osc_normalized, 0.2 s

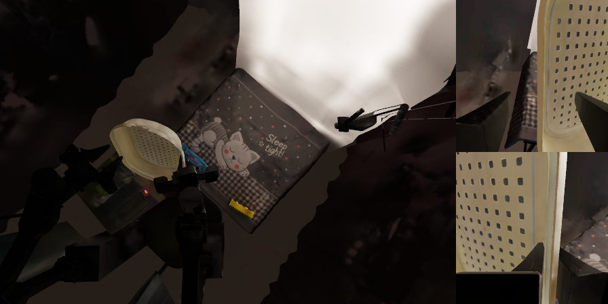R 388 -215 300, 88 26 -40, 19 -96 -20, 3. L 408 -7 318, 65 -65 -40, -62 -76 21, 56. Camera 308 -357 1119, 12 0 -99, -3 -100 0

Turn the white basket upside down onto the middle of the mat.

[0.000, 0.000, 0.000, 0.000, 0.000, 0.000, 1.00, 0.035, -0.028, -0.022, -0.005, -0.004, 0.002, -0.05]
